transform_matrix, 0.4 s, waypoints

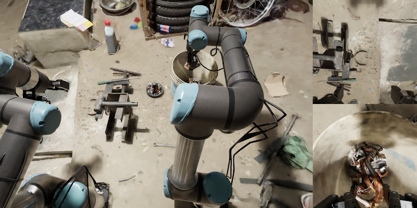R 627 -274 255, 0 0 -100, -100 0 0, 53. L 376 337 411, 44 1 -90, 0 100 1, 88. Camera -120 -47 1004, 56 -2 -83, -7 -100 -2
right matrix: 0.005 -1.000 0.003 0.627 -1.000 -0.005 0.001 -0.274 -0.001 -0.003 -1.000 0.255; gripper: 0.053
left matrix: -0.896 0.003 0.443 0.376 0.006 1.000 0.006 0.337 -0.443 0.008 -0.896 0.411; gripper: 0.088

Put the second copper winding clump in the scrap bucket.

right matrix: 0.002 -1.000 0.002 0.607 -1.000 -0.002 -0.001 -0.270 0.001 -0.002 -1.000 0.102; gripper: 0.013
